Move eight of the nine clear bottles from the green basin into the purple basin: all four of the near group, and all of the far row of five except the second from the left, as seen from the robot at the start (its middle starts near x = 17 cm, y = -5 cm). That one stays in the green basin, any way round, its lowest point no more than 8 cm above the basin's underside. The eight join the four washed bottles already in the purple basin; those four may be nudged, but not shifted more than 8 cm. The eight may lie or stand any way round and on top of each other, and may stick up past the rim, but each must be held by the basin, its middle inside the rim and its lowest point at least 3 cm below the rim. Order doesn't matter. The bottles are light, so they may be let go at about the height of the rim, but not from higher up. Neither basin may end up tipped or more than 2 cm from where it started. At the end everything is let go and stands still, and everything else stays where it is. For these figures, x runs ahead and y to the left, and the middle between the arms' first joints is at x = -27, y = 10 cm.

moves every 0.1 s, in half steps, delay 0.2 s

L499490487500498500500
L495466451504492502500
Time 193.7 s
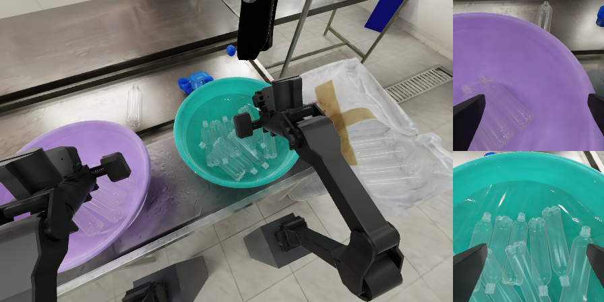C561 R524611344476563574595499532086 L412609301472564572593500536087

L492436403509486503500
L499418358510480505500
L517418327512476507500
L540432315513474509500
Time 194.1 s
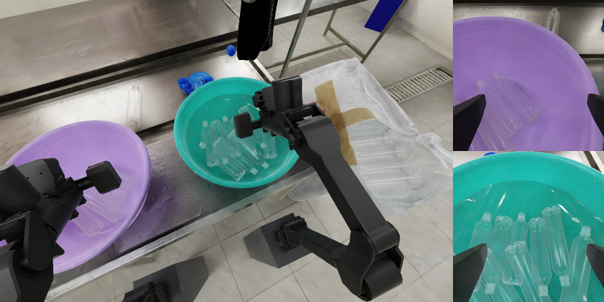C561 R524611344476563574595499532086 L411600287466561572591500542086

L557452320513474509500
L566474341513478509500
L560492375510482508500
L545500426506490506500
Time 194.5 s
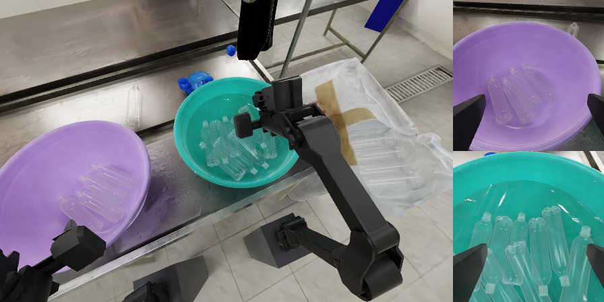C561 R524611344476563574595499532086 L420587250450551570582501557086

L518504472
L503500493
hold
hold
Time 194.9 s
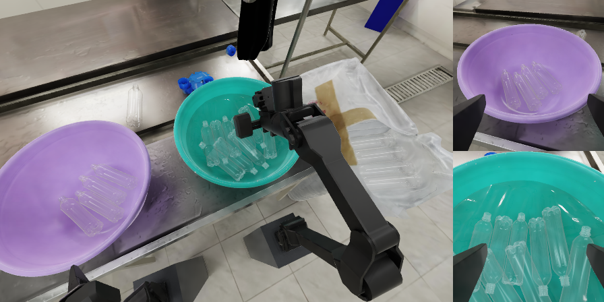C561 R524611344476563574595499532086 L428586237444546569578502562086

hold
R497502499496498498500
R488506496484496494500
R476508489472492487500
R470510483465488482500
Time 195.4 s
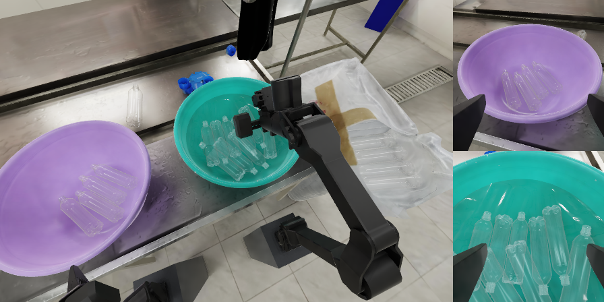C561 R523612344476565572595499532086 L428586237444546569578502562086

R471510478464488481500
R479510478468490483500
R486506483479494490500
R494502494491496497500
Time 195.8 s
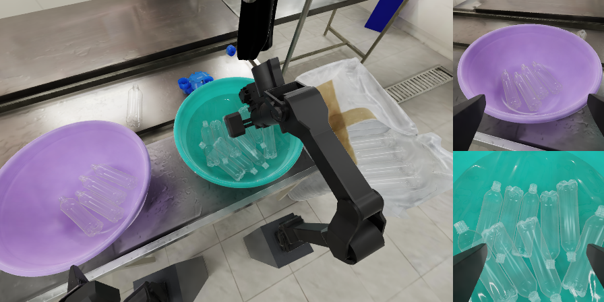C561 R517614341479582553592497540086 L428586237444546569578501562086

hold
hold
hold
hold
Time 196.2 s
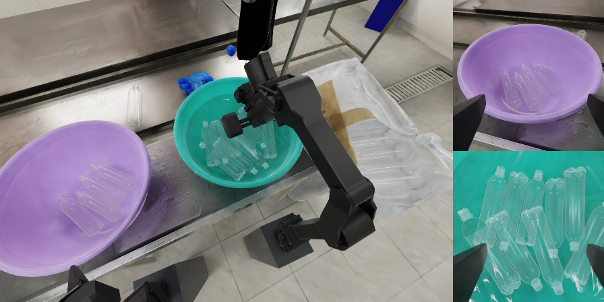C561 R516614339481586547591497542086 L428586237444546569578501562086

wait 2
R493508497499496498500
R475536495491480497500
R455572489479462497500
R439598482472448497500
R434608471468440499500
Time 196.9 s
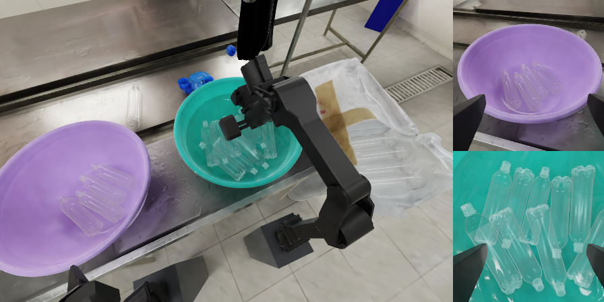C561 R513619339478588542587498550086 L428586237444546569578501562086

R437606462469440503500
R447596458472446508500
R460576464478458510500
R477546475485474507500
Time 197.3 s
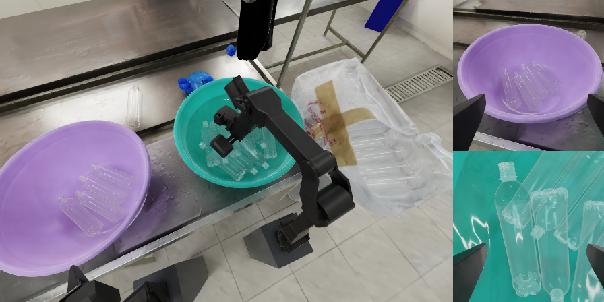C561 R501639333466594511560513579086 L428586237444546569578501562086

R491518489494490502500
R498504497
hold
hold
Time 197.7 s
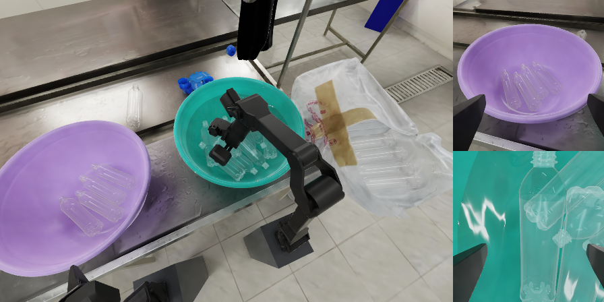C561 R496647329462592497547522586086 L428586237444546569578501562086

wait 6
R494510502499500503494
R488520503499500503494
R489522502501500502488
R489522502500500500488
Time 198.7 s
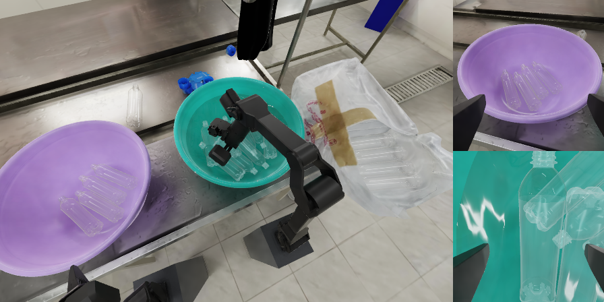C561 R495649329461592497547522585080 L428586237444546569578501562086

R489526502498500501488
R489526502498500501495
R491526501500500500494
R494526502
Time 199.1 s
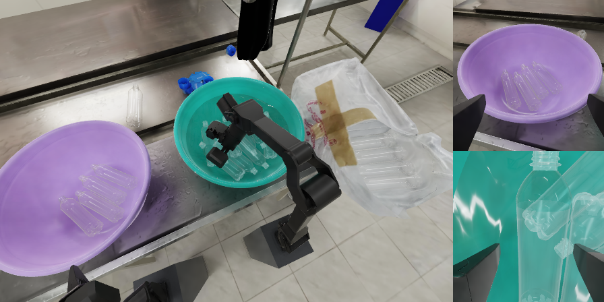C561 R493653329460592497546523586061 L428586237444546569578501562086

R494524502
R496530500
R494524502
R494516499497500499494
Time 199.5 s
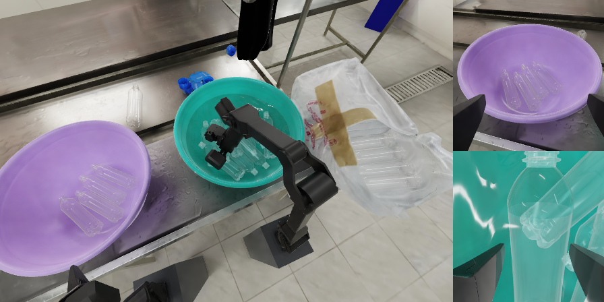C561 R492658330461592497547522586056 L428586237444546569578501562086

R497510499497500499494
R498506501500500500488
R498502501500500500488
R505486497501500502494
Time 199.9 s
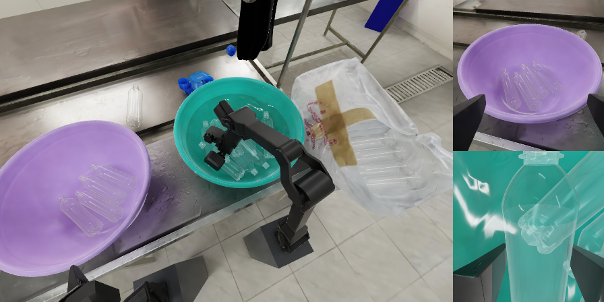C561 R491660330461592497547523585050 L428586237444546569578501562086

R508468495504500502488
R499428491513498509494
R489398490519498514494
R474386489525498520494
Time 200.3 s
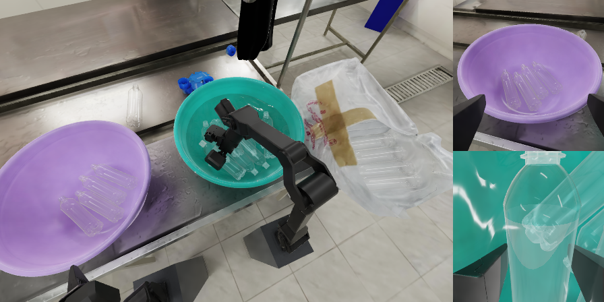C561 R491656329459591499547522586047 L428586237444546569578501562086

R462390486526498521504
R454392487527498520500
R451394487527498520500
R446396487527498520500
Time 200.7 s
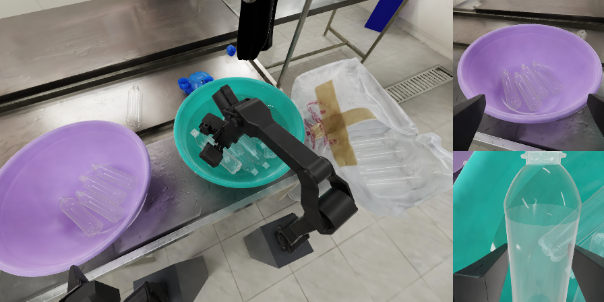C561 R485634327448585513543513589047 L428586237444546569578501562086

R445398488527498520500
R441400490527498520500
R440400489527498520500
R437402488527498520500
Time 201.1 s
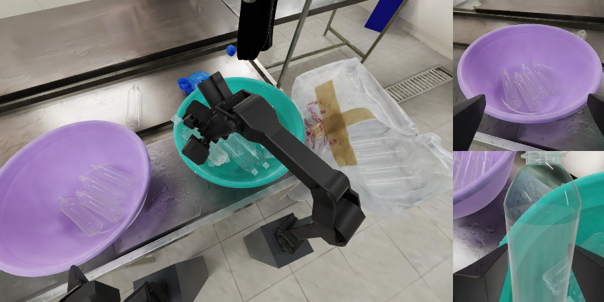C561 R474613325437573527540501591047 L428586237444546569578501562086

R437404488527498520500
R462444493515500512500
R486482497505500504500
hold
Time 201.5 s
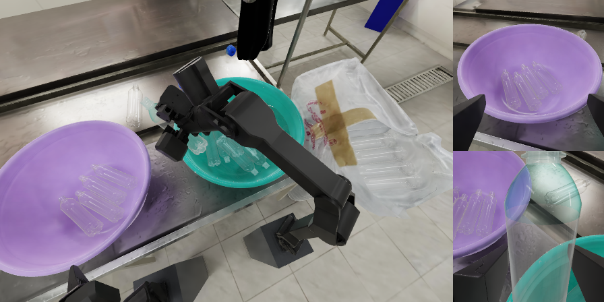C561 R462594323428557538539489591047 L428586237444546569578501562086

hold
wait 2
R480496494496498505500
R423486476485490517500
R357474445474480529500
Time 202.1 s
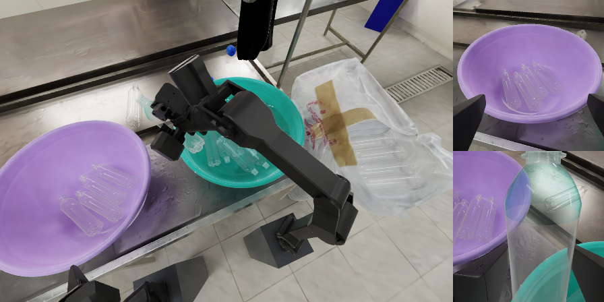C561 R461594323427556539540489591047 L428586237444546569578501562086

R318472410463472536500
R317478387458468534500
R348486386460470526500
R405492419474480515500
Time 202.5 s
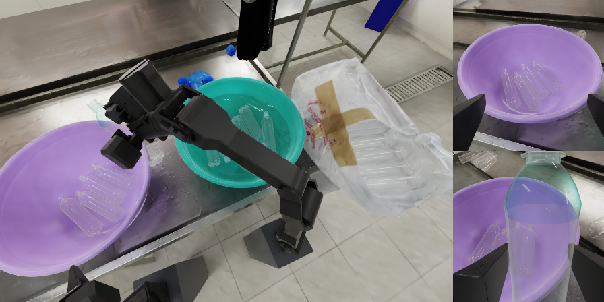C561 R432590310413547518527514595047 L428586237444546569578501562086

R463496465490492507500
R494498494
hold
hold
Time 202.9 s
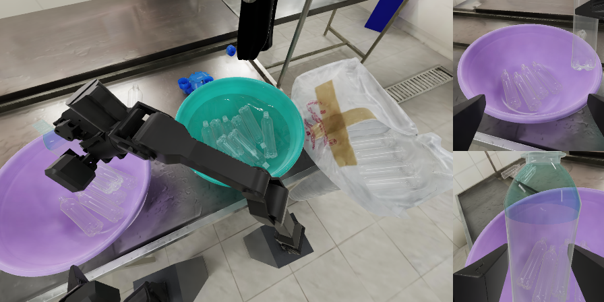C561 R415590297408540501514531594047 L428586237444546569578501562086

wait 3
R486522500500498496500
R453584497497494485500
R422656491497492473500
R413704483497490466500
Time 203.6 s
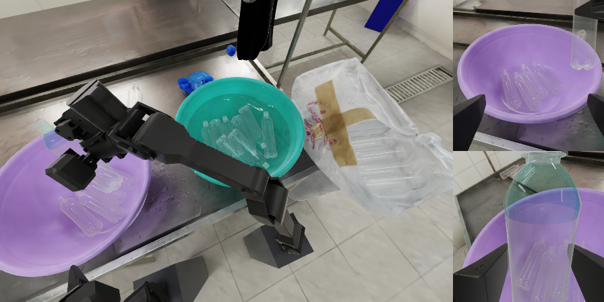C561 R414593297409541501514531594047 L428586237444546569578501562086

R428696480498490471500
R456634483499492479500
R483558492499496491500
R496506498
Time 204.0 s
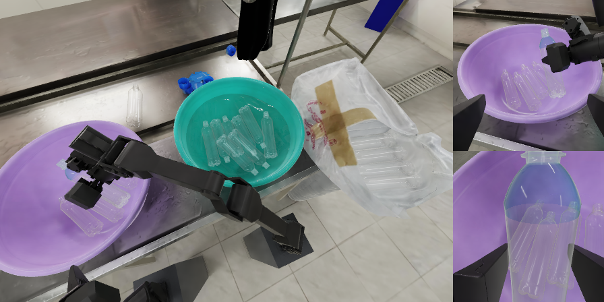C561 R399630294420559493514530594047 L428586237444546569578501562086

R500496500
hold
hold
hold
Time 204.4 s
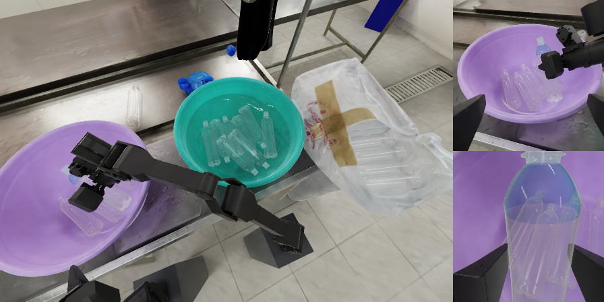C561 R398634293421561492514530594047 L428586237444546569578501562086

hold
R501498502501502502523
R503496501501502502523
R503492501500502500515
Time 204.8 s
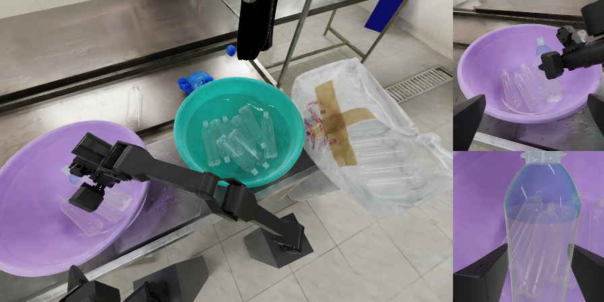C561 R398634293421561492514530594050 L428586237444546569578501562086

R504490500
R511480502
R516472502501500502500
R525450505505500511500
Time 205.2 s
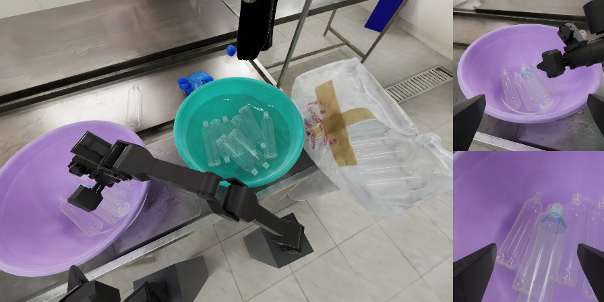C561 R399632293421560493514530594070 L428586237444546569578501562086

R533438507505502518500
R530448509505502523500
R524458508507502526500
R512484504505500516500
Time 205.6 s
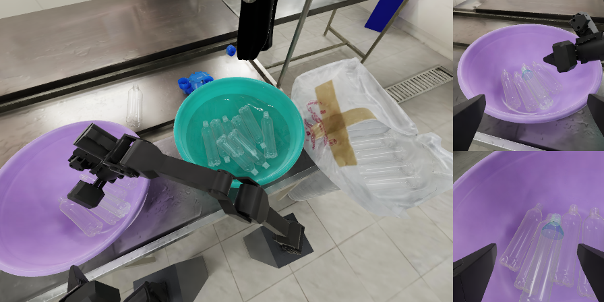C561 R404622294416554495512528595070 L428586237444546569578501562086

R504496500
hold
hold
hold
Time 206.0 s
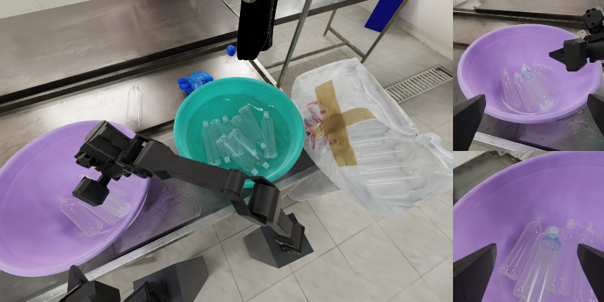C561 R406618295411546497510527596070 L428586237444546569578501562086

hold
R509500513500502500500
R534500545504508495500
R570500586510514489500
R609500620514520484500
R644502638515524479500
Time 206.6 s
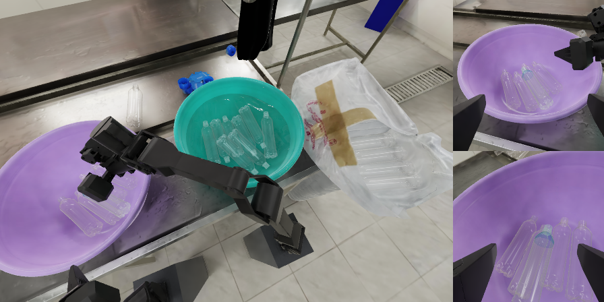C561 R411618301412547500514525596070 L428586237444546569578501562086

R678504640514526474500
R706508627513528472500
R725512602512528471500
R733518573508528468500
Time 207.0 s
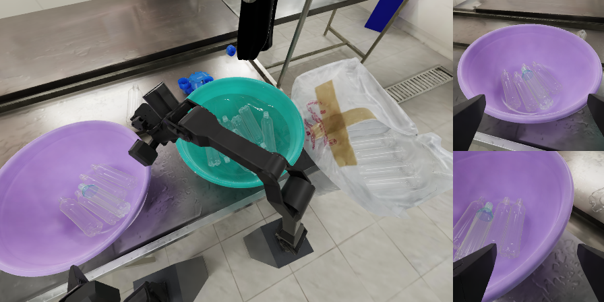C561 R442617327422559519532512594070 L428586237444546569578501562086

R730518539504526469500
R713522510499522472500
R690522484496520476500
R659522469494518480500
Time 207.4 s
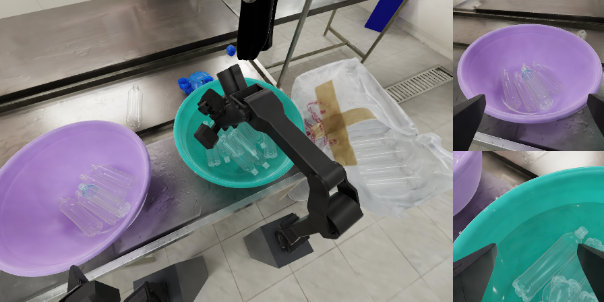C561 R488619340440572535550500587070 L428586237444546569578501562086

R624520463495514484500
R587516465495510489500
R550510477497504492500
R518504488
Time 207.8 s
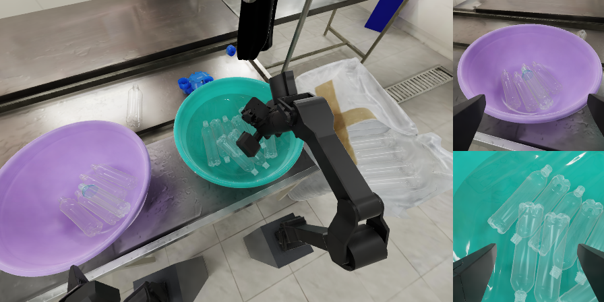C561 R518622334454580538559495581070 L428586237444546569578501562086

R503502498
hold
hold
hold
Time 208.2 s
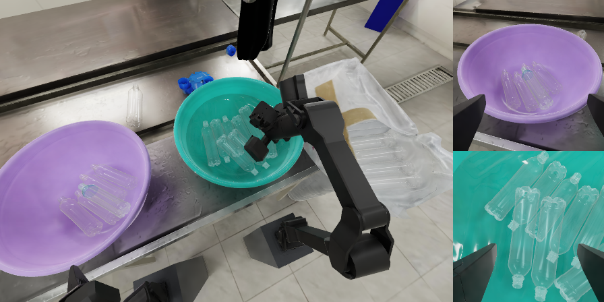C561 R522623332456581538560495580070 L428586237444546569578501562086

R497508502500502500500
R489528509499504503500
R479554519497506507500
R471572521497506509500
R466586517497506509500
R467590512497508509500
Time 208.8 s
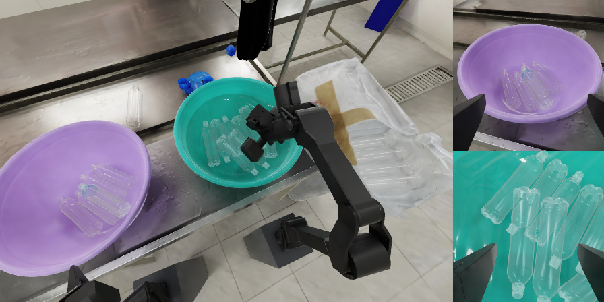C561 R519630334455580539562497579070 L428586237444546569578501562086

R471582502497508509500
R477566498498506508500
R485542495
R494516499
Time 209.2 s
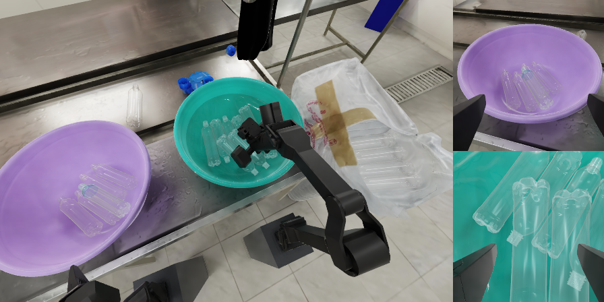C561 R513646336451578540566502575070 L428586237444546569578501562086

R499504498
hold
hold
hold
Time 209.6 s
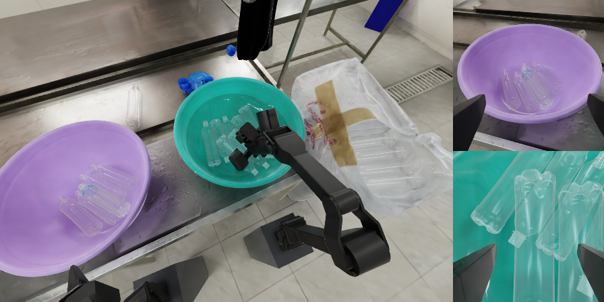C561 R512650336451577540566503575070 L428586237444546569578501562086

hold
R497512502498502501494
R492524505497502499494
R492524505497500499493
R492522505500500500492
R492524505500500500491
R493518504
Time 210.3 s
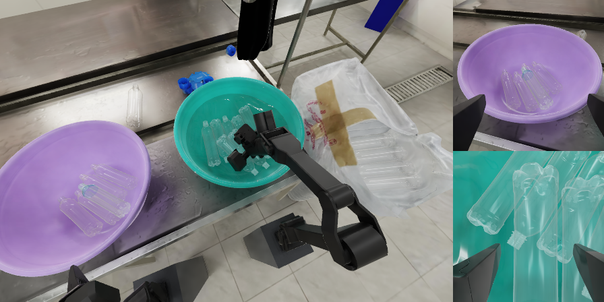C561 R511654336451578540567504574056 L428586237444546569578501562086

R494516506
R493518504
R492522505
R492522505
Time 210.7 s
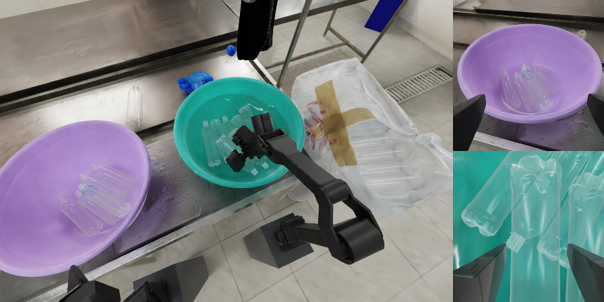C561 R509657337451577540566504575052 L428586237444546569578501562086

R492524505
R492524505
R495516503500502500494
R498508501500502500494
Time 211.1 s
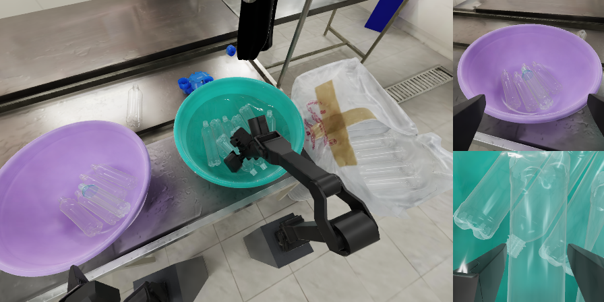C561 R508661338451577540566504575052 L428586237444546569578501562086

R499504503500500500488
R498504501500500500488
R505488497499500498488
R511472491501500497488
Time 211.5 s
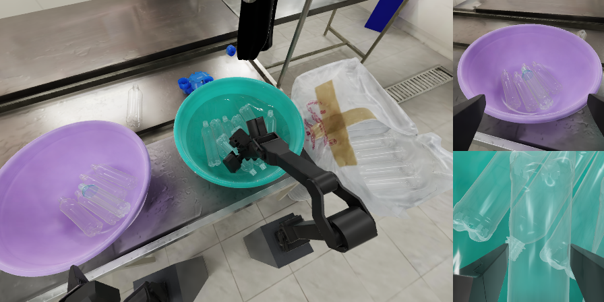C561 R507663339451577540567504574047 L428586237444546569578501562086

R504436488506496494488
R492408484510494489494
R475398483512494485494
R466402484511494484494
